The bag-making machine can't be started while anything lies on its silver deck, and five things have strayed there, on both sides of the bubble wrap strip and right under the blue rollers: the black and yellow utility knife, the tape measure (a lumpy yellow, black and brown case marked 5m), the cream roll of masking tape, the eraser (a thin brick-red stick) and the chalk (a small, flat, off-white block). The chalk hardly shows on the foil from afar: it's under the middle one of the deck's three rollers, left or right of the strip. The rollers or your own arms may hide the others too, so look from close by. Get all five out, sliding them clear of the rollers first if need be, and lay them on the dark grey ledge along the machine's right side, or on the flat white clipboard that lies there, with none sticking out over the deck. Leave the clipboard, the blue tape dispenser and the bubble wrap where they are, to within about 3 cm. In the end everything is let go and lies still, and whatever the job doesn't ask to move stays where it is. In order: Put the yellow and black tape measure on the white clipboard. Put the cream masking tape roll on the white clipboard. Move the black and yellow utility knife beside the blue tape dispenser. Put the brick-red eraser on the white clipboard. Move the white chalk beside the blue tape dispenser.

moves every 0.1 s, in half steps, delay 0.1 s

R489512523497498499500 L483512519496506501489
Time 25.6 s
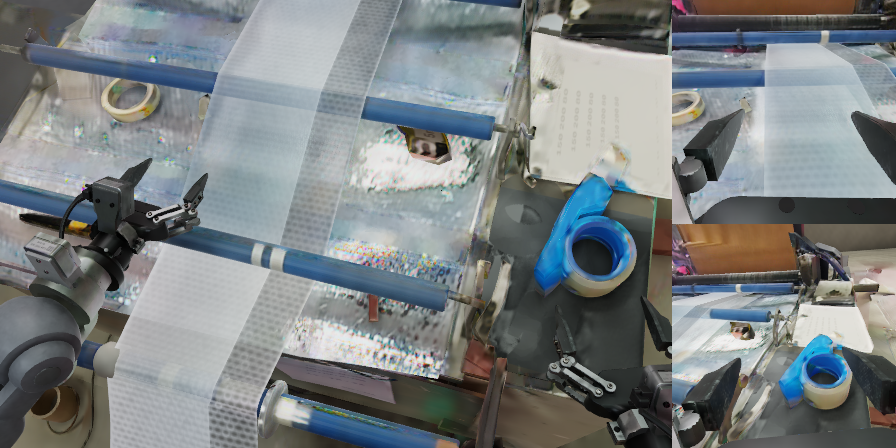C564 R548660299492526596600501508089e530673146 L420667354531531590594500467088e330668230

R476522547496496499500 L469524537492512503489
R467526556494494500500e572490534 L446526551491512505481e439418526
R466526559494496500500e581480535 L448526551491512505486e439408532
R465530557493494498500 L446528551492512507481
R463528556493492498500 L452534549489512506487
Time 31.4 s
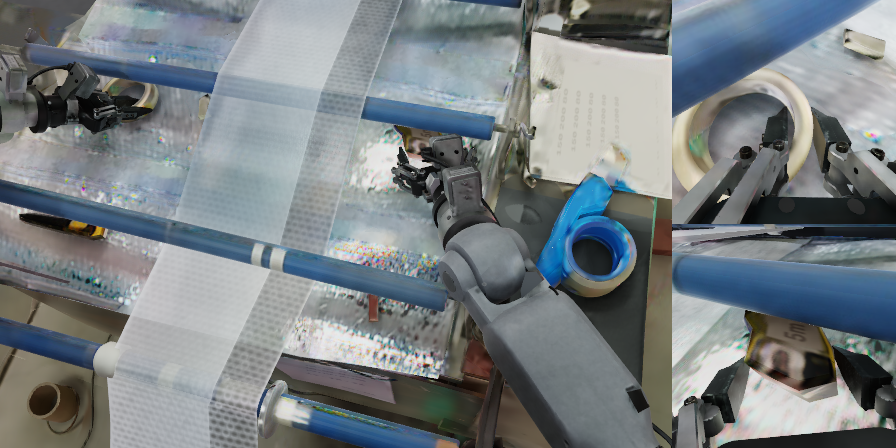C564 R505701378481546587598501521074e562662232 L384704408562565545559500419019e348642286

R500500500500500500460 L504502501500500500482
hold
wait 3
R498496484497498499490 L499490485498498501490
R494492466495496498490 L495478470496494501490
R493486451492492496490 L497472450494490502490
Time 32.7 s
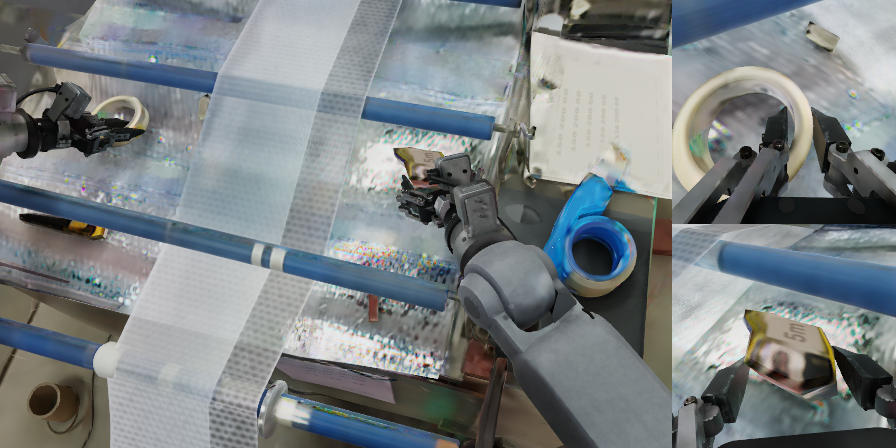C564 R506694362475553581596499529074e573652222 L386697390555569547570494428019e329643266

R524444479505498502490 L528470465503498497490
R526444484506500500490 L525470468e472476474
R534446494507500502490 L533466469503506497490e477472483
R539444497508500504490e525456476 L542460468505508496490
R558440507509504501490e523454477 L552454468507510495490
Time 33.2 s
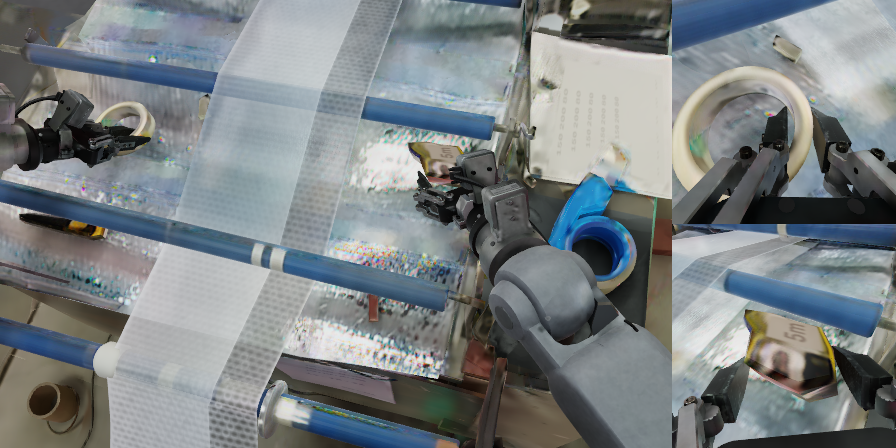C564 R514683359474549583596500529074e578645217 L394690383558566548568493427019e324640261

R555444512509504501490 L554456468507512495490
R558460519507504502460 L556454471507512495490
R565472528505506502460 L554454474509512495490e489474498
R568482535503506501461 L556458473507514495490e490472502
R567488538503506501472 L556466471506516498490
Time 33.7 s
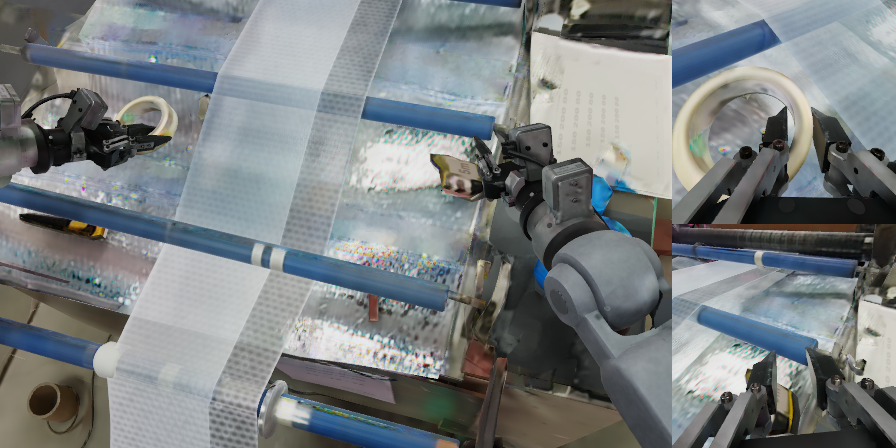C564 R528674364476544586596500526013e581639214 L407681376565561545560494420019e322638260

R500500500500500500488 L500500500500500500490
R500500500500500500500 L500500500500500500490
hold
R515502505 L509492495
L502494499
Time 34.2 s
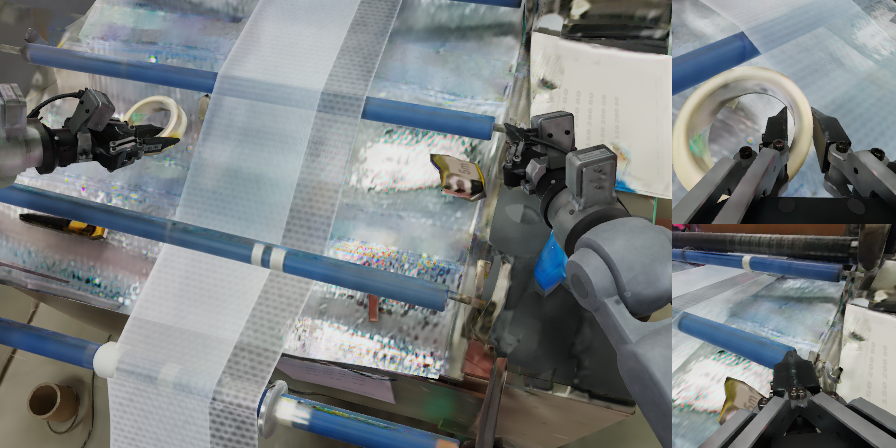C564 R532674366477544587597500525000e581638215 L410680375567561543558494419019e322637260

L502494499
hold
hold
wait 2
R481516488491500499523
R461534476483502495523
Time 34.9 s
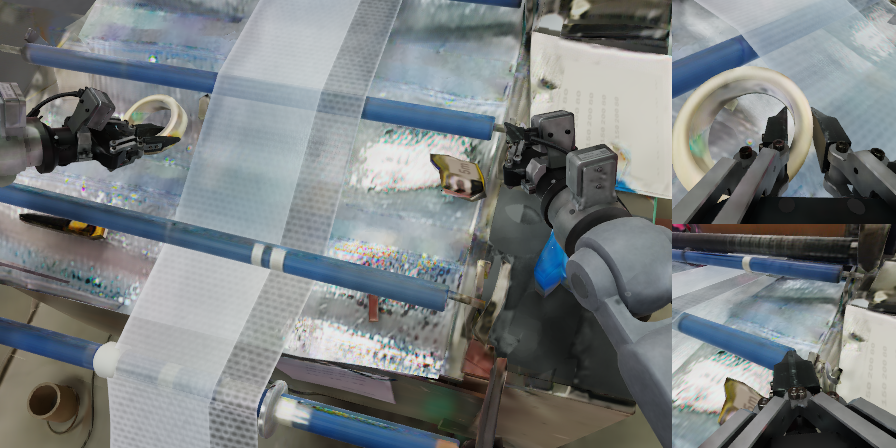C564 R532675365479547586597500524004e580638216 L410679375567560543558494418019e322637260

R440538470482500496540
R439538471480498497528
R462522482489498498517e499488522
R468516488491500499527e503480520
R476526485488500496523
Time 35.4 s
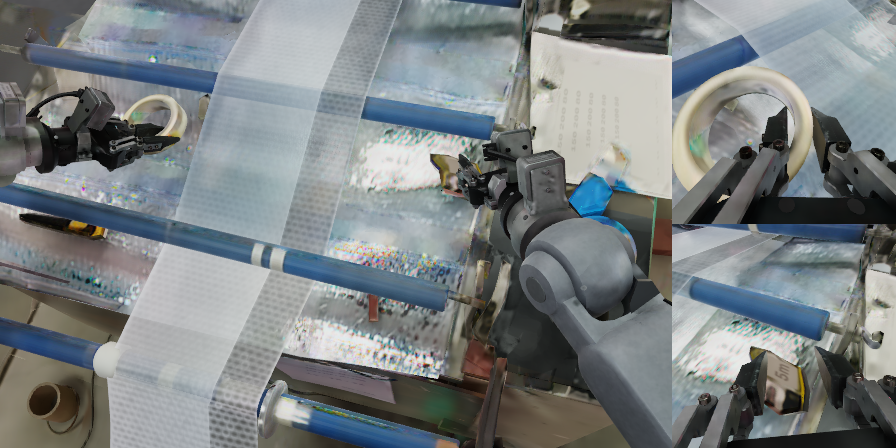C564 R522684360482559579597501522051e579639220 L410679375567560543558494418019e322637260

R467524486490498497516
R473520491493498498505
R479518495493498498522e501478521
R485518499494500500522e504470522
R497514503497500497516
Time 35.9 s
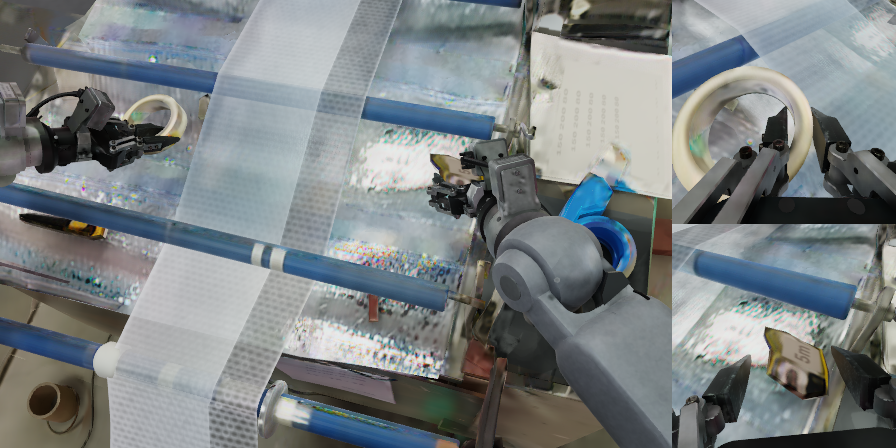C564 R516689358482564574597501524086e579637225 L410679375567560543558494418019e322637260

R499516503497500497505
R494516502496500499500
R494516502e500478517
R496512501496500499500e504470516
R502506499
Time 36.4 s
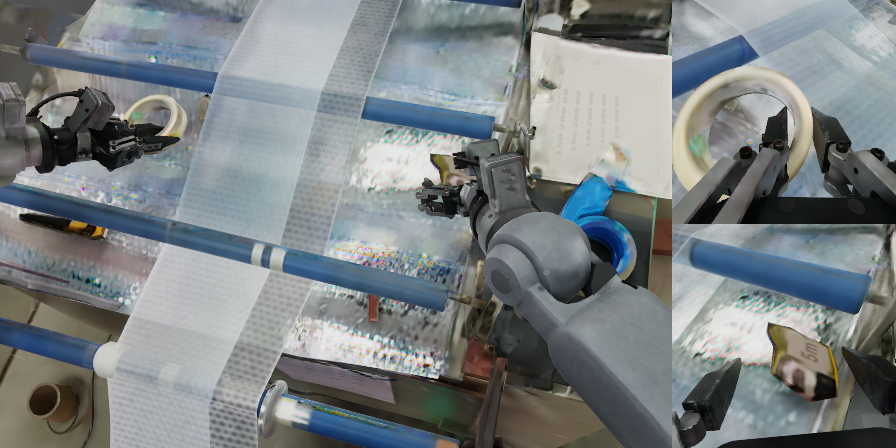C564 R515692358482567572597501524088e579634228 L410679375567560543558494418019e322637260

hold
hold
R499504498
hold
hold
hold
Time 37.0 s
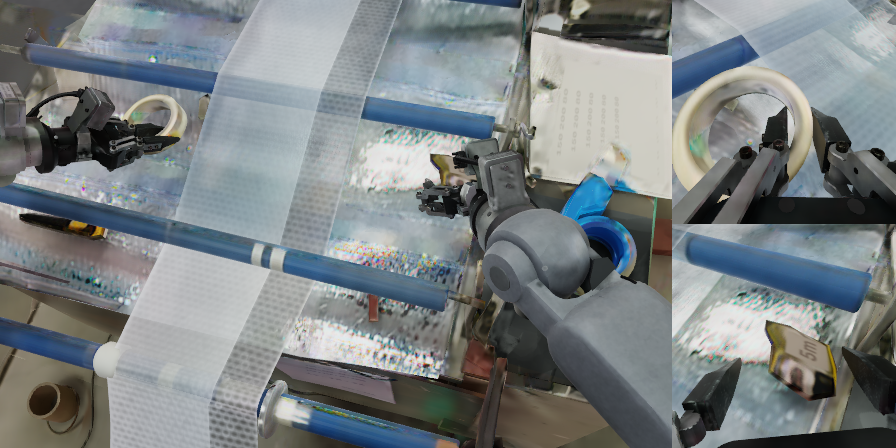C564 R515692358482567572597500524088e579632229 L410679375567560543558494418019e322637260

hold
R504516505
R506526511
R508532510
R504526505
R501520504e502482510
R500516506e500478513
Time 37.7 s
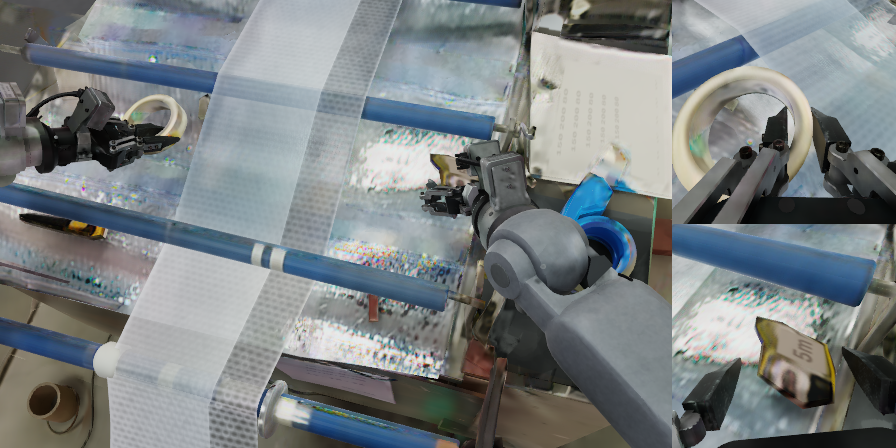C564 R516698361482567572597501523088e578633230 L410679375567560543558494418019e322637260

R503512508
R501512508
R499514509
R500514506
R501510502500500500460e500490506
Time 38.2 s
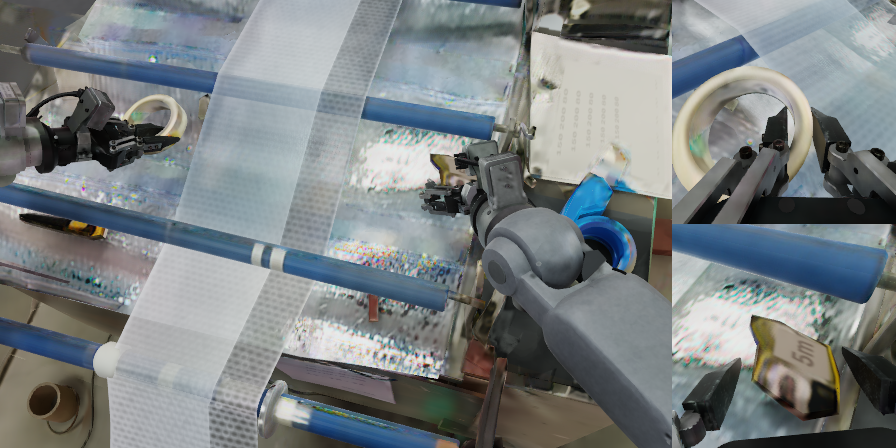C564 R517700363482567572597500523088e578631232 L410679375567560543558494418019e322637260

R500506500500500500460e501488504
R500500500502500499460
R500498500502500499460
R500500500500500500460
R500500500500500500460
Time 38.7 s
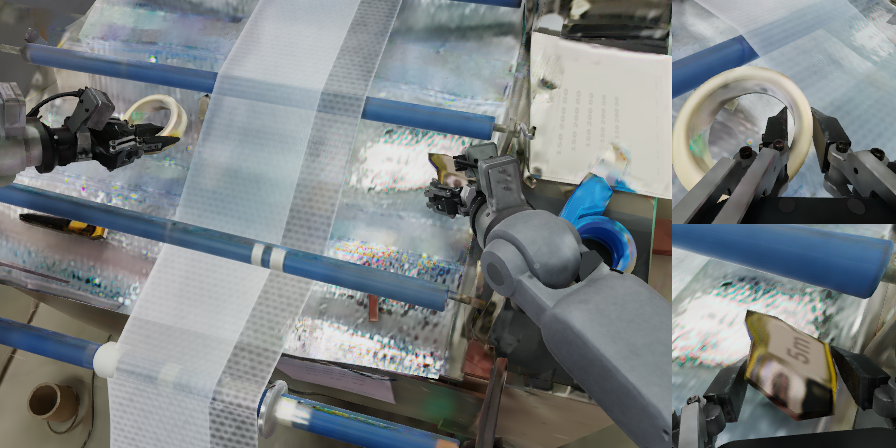C564 R517701363482567572597500523072e578630232 L410679375567560543558494418019e322637260

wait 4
R498480488 L516494492502504499490
R498462477 L534486483503508497490
R506438476505498502490 L549484478503510497490
R516426479507498502490 L556486478501512497490
R520440484505498502490 L547488483502510499490e505488515
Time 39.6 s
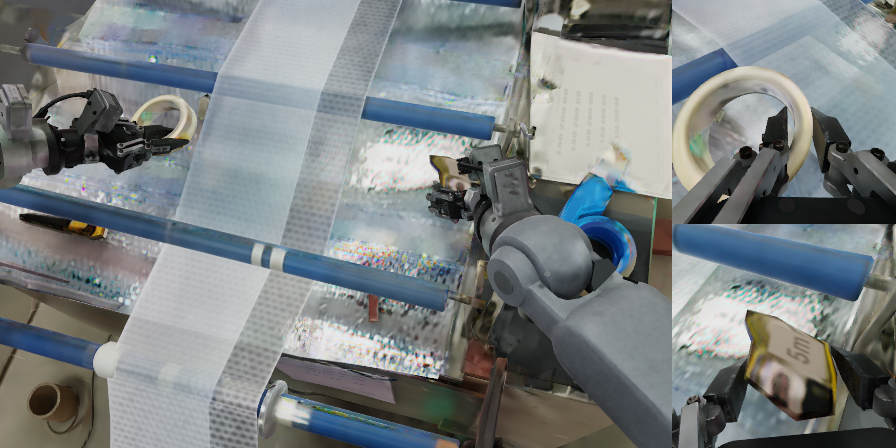C564 R519693357482566573597500524072e580627228 L418676371571559540552495415019e323637261

R528444494507498502490 L550492480502510499490e504484518
R547446500507498502490 L557494475501512502490
R536462504e511470477 L541496483500510500490
R543466512505498502490e509472484 L547496483500510500490
R552466515505496502490 L555500480501512502490
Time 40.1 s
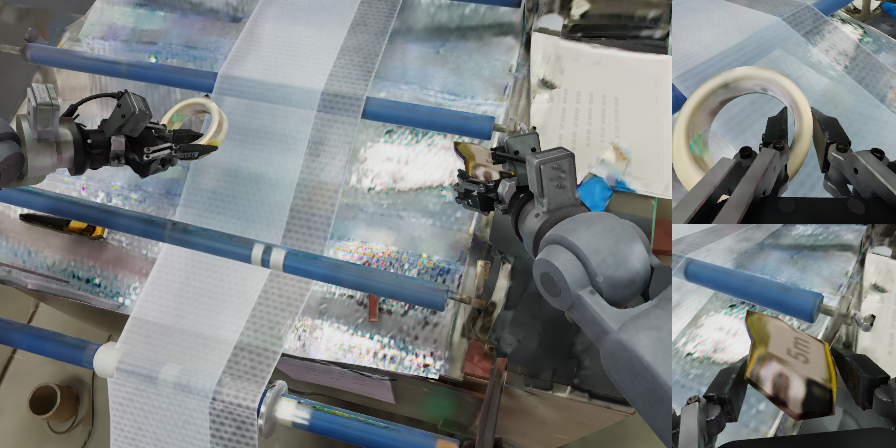C564 R524683356477563574596503528072e584621220 L429675367573559534545496411019e325635266

R580464527506500500490 L573496474500516500490e520494531
R575468530507500502490 L571498472500516500490e520488531
R570474536505500502490 L568500476501514502490
R573478537504500501490 L569500473501514502490
R571482543 L571498472501514502490
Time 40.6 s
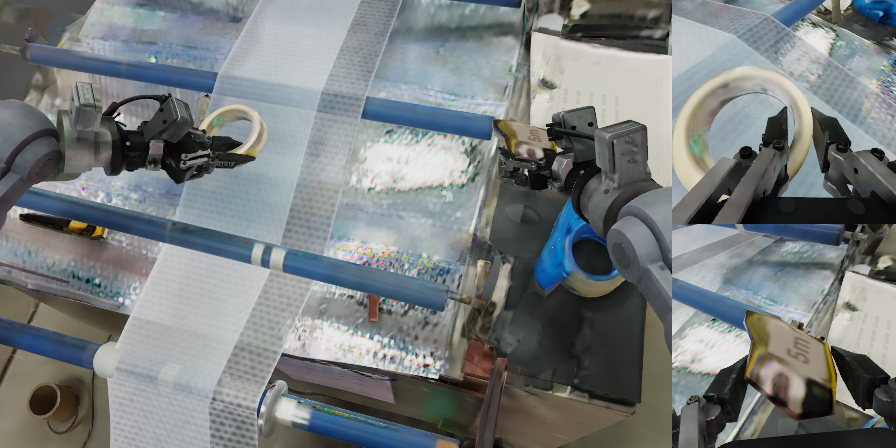C564 R542677363474560576595502530072e584618219 L446674360577559525533497406019e330635273

R569488543503502501490 L571500472501514502490
R565500545 L571500472501516502490e531484538
R566508546500500500490 L568500471499516503490e531478540
R556526544497496499490 L565502479501514504490
R552534543497494497490 L567502478501514504490
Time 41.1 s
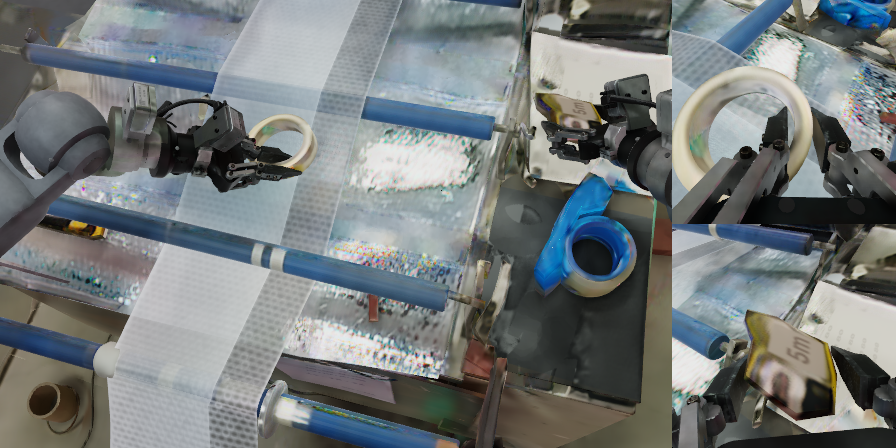C564 R556679373473560575595503532072e582619226 L464674353578561515520498402019e338633282

R539552533494494494490 L567504474499514503490
R527558528492494495490 L566500476499514503490e539480537
R514564522492494496490 L565502479501514504490e541474538
R511570517494494496490 L565502481503514503490
R505566509497496497490 L567502478501514502490
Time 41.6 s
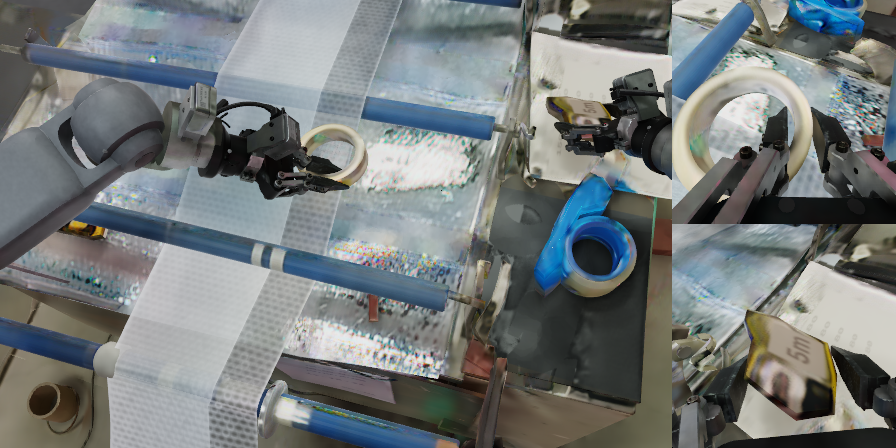C564 R562694379470566569592501539072e577622237 L481674346578563505506500400019e348630290

R504552505 L562504478499512503490
R501530502497500499490 L538502488501508502490e529474521
R500512500497500499518 L531502491501506502490e522468520
R499498503500500500518 L528504496501506504490
R501496504500500500515 L535500490501506502490
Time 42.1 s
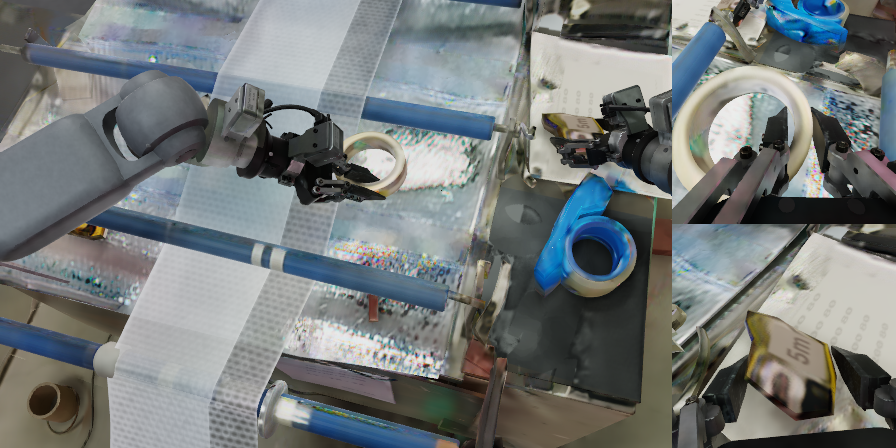C564 R562702379471567568592500539083e575624241 L492675342577564498498500400019e356626296

R501498502500500500506 L529500492500504500490
L518502498e514478510
L515502499501502502490e512472510
L511504500501504504490
L516500496
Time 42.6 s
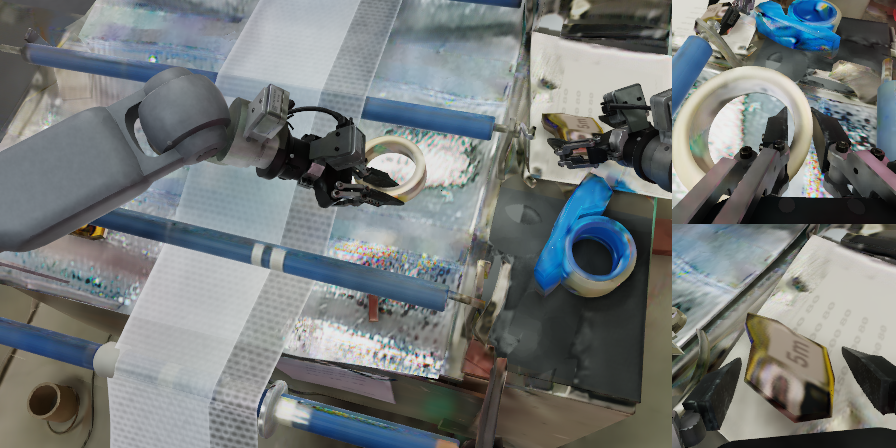C564 R562701379471567568592500539088e575624241 L497675340576565495494500400019e361623299

L516502496500502500490
L516502496e513480508
L515502499500502500490e513474508
L507502502
L503502503
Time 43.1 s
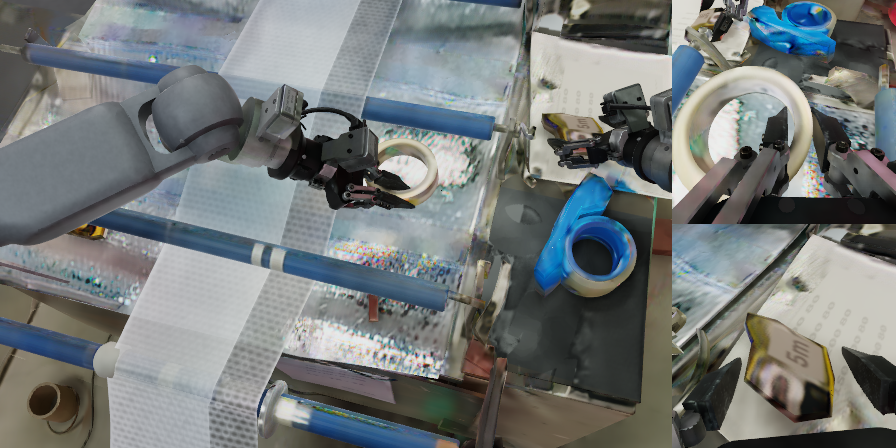C564 R562701379471567568592500539088e575624241 L499675339576565494492500400019e363620300

hold
hold
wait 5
R502482493500496500500
R503464484500494500500
R502448476502486499500
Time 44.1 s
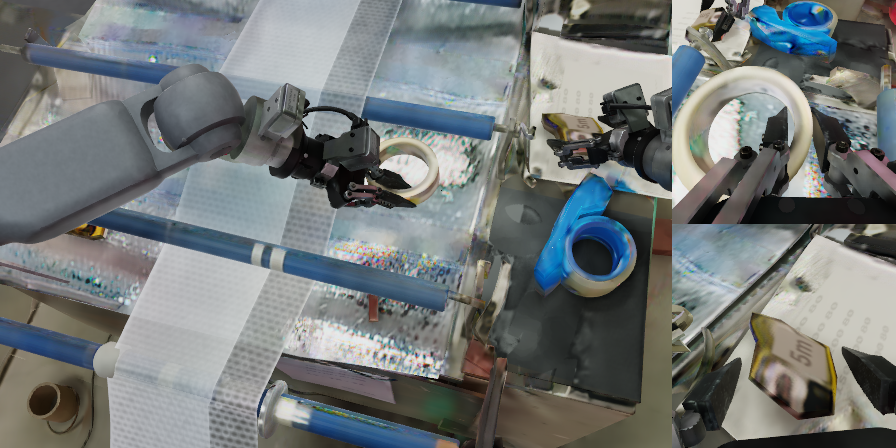C564 R562698378469567567591500541088e576622240 L500675339576565494492500400019e364620300

R494444466502480499500
R482444468501478497500
R468446469501476497500
R451450477500478500500
R448456480500482500500
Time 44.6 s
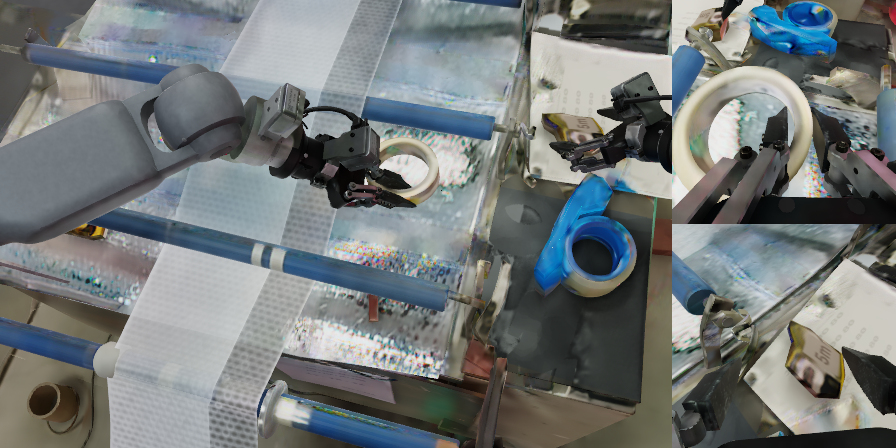C564 R554684369456568559580500560088e579616236 L500675339576565494492500400019e364620300

R443462482500484500490
R441464483500484500490
R440466486499484498482
R440466488499486498487
R436466487500486500481e499498503
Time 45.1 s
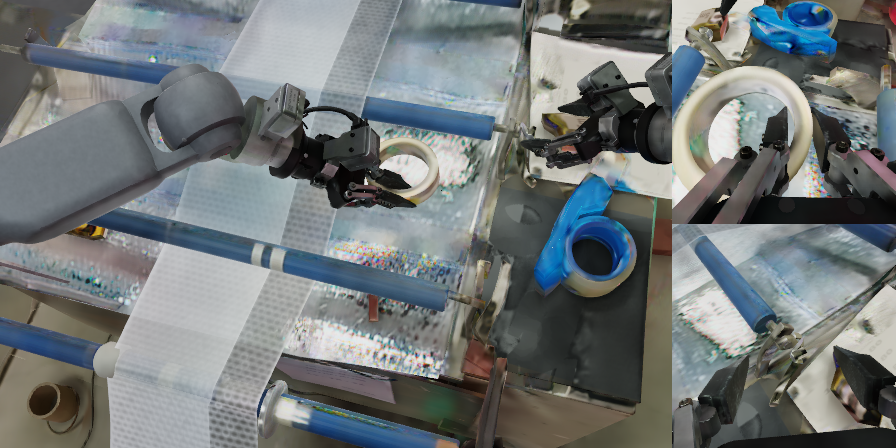C564 R541677366450569553573500569070e579613236 L500675339576565494492500400019e364620300

R434466488500486500486e498500505
R432466488498486501481
R432470488498486501487
R433468490500486500481
R434470488500486500487
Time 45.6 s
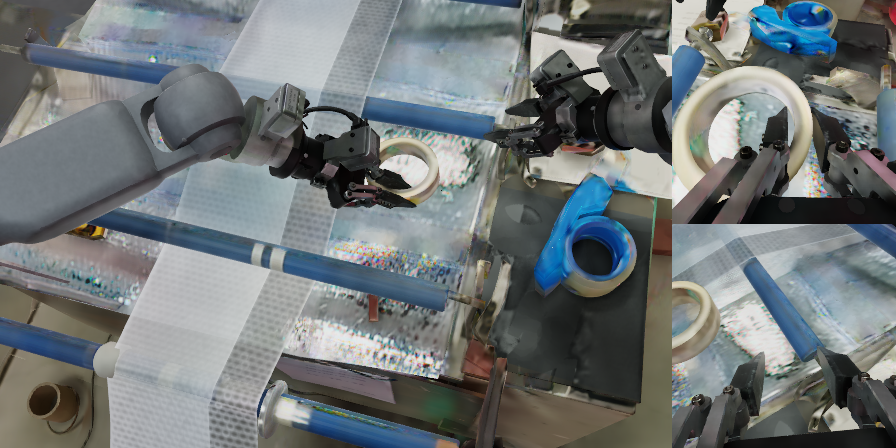C564 R525669363445569546564501577044e578611238 L500675339576565494492500400019e364620300

R432474488500486500492
R433478490500488500500
R457486492500492500500
R462492495502492499500
R462496495500494500500
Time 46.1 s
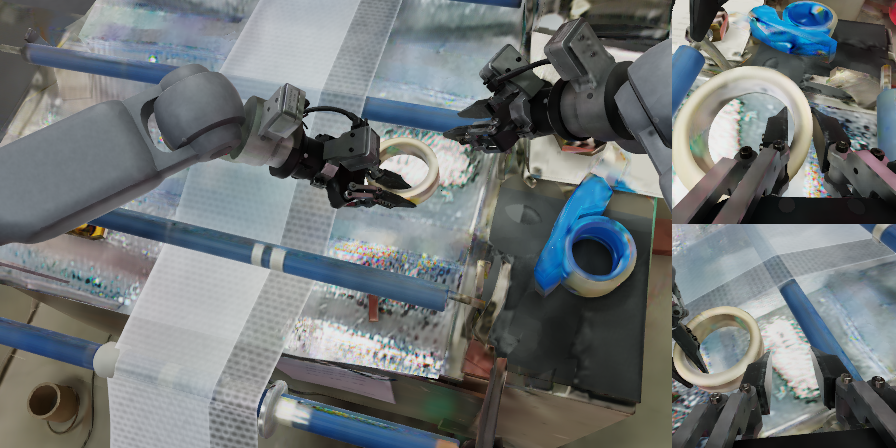C564 R513665361441570541558501582036e576609241 L500675339576565494492500400019e364620300

R457498494500492500500
R468496494500494500500e495484508
R475500496e496482506
R482506498501496497500
R482508496
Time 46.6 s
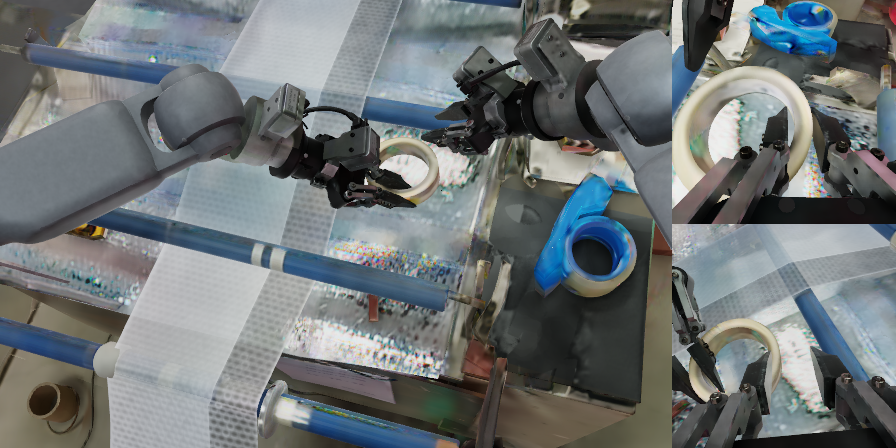C564 R505665360440570539554500584036e575608243 L500675339576565494492500400019e364620300

R484506497
R484506497
R484508497
R484508497498496501500e495488508
R488506496e496486506
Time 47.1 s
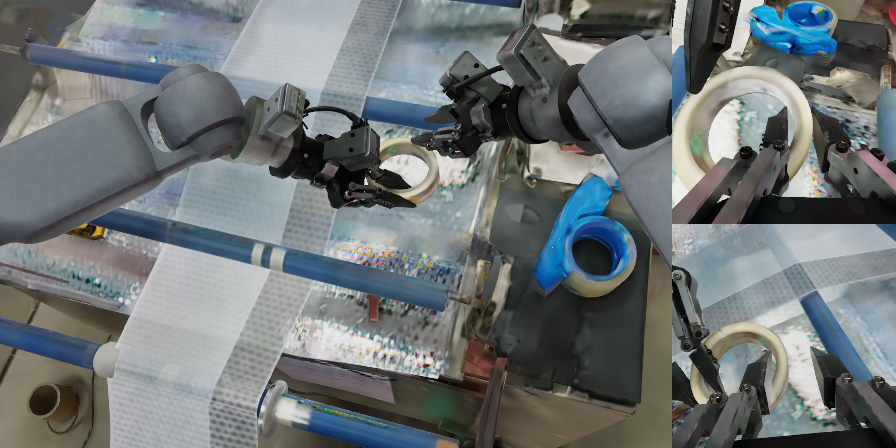C564 R501667360439570537553500585036e574607244 L500675339576565494492500400019e364620300

hold
hold
hold
hold
R496512501
R494522500
